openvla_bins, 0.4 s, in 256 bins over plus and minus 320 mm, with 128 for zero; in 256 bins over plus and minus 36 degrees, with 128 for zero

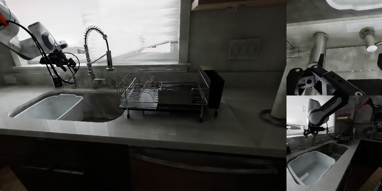R -505 -172 1089, 23 60 77, -94 -5 33, 88. Camera 413, -5 -92 -40

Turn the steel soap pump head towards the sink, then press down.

116 131 136 133 122 127 255
